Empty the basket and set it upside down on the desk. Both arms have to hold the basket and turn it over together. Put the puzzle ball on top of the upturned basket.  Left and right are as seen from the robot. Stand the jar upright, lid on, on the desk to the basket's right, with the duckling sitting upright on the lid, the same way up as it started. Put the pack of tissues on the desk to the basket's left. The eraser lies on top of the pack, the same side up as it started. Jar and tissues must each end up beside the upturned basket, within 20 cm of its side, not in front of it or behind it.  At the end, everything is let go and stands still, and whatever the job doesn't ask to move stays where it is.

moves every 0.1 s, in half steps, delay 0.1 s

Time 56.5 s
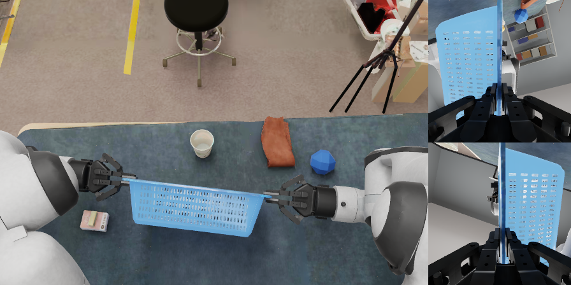C564 R530736328401500513488523403007e576625278 L445735340599500488512478597006e419639294

R499500506434502508493 L502500499435500507494
R499500506431502508493 L502498499434502508494
R499500506404500513493 L502498499405502511494
R499500506391500513493 L502496499391502513494
R499500506389500514493 L503496500395500512494
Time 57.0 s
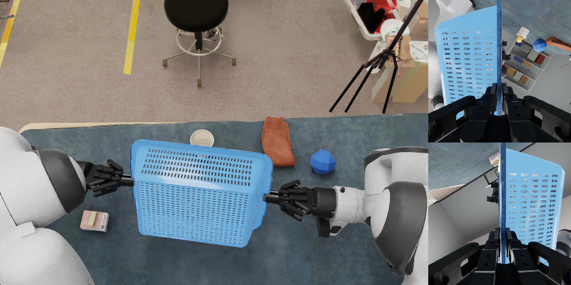C564 R530736328401500513489444418007e576625278 L445736340599501488510557582006e421640295

R499500506434500508493 L503496500434500505494
R499500506437500509493 L503496500439500504494
R498500501414500512493 L503498500416500508494
R500500503421502511493 L503496503421500509494
R500500503437502509493 L504496505437500506494
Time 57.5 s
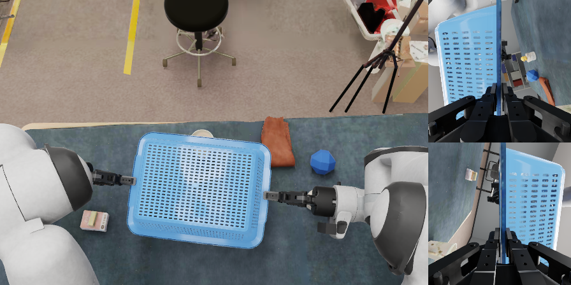C564 R530736328401500513497402480007e576625277 L445736339599501487502598520006e424640296

R500520500464502491493 L503516500469498516494
R500538497489502475493 L505538496495500525494
R503554495496502464494 L508556494504500536494
R508558494496502464494 L510558487504502536494
R509568498496502461494 L510568484505502537494
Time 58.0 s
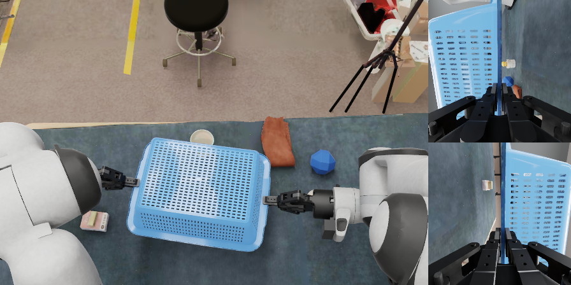C564 R531746326403523512477403504006e573623273 L446746340597523488477597502006e429636294

R507568499496504461494 L508570485504502539494
R506566501496506461494 L507572484504502539494e542482485
R507568499495504463493 L507572484504504539493e544484487
R505568503496504464493 L507572486504504539493
R505562506496504467492 L507564489505502535492
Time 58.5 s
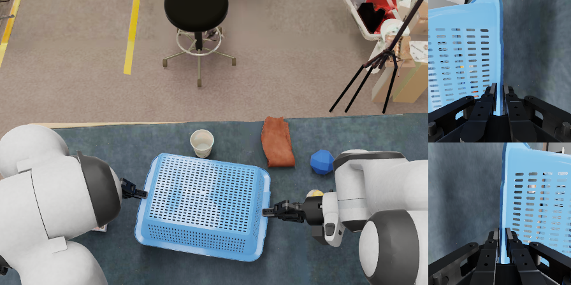C564 R532763324415552510448415507008e569622270 L447763338585552489448585506008e437632291

R502546506499504477492 L505542491504500523492
R499534508499502483491 L502534493501500517491
R499530511498504486491 L503530497500502516491
R501534510499504483491 L503534497501502517491
R499524508501502489491 L502526496502502512491
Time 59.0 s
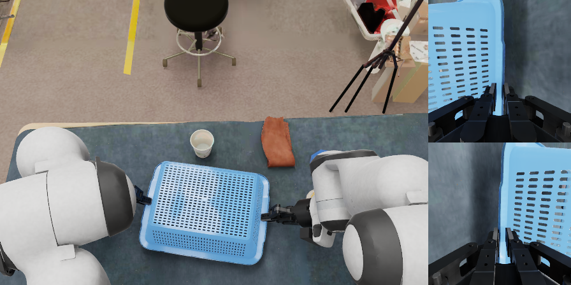C564 R533774323428569509432427510009e565623274 L448774337572569490432573509009e442631289

R499518508 L502520496
R498516510 L500516497
R498518507 L502518499e517516520
R499516508 L502518499e517516520
R499514508 L503516497
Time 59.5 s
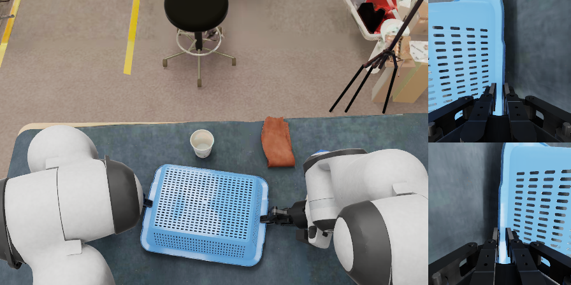C564 R533778323430571509430430510009e563625277 L448778337570571491429570509009e444633291

R499514508 L503516497
R498508507 L500508497
R499502508 L502504499
R499500508
R498500507
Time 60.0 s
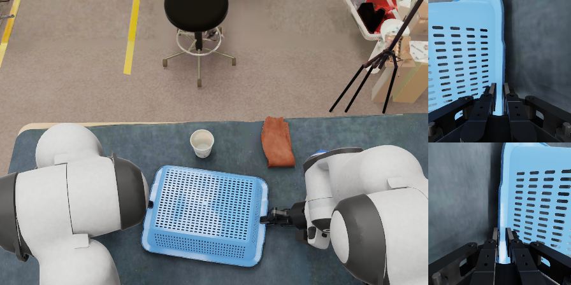C564 R533780324430571509430430510009e563626280 L448780337570571491429570509009e446634293

R498500507
R498500507
R498500507 L502502496
R499500506 L502502496
R499496506500502500514 L500498497499502498514
R502494506500502500509 L497496497499502498509
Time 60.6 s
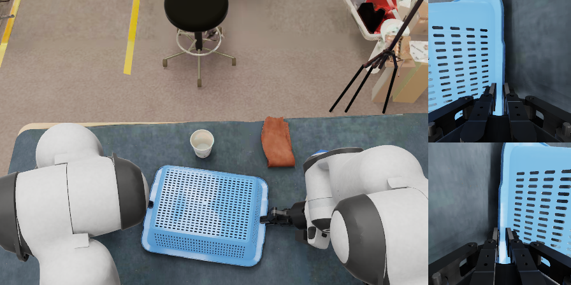C564 R533780324430571509430430510009e563626280 L448780337570571491429570510009e445634293

R507490505500502500518 L493492498499500498518
R508490501498502501510 L491490502500500500510
R516490497498502501507 L484488506500500500507
R522488498 L478486505
R516466497 L481464503
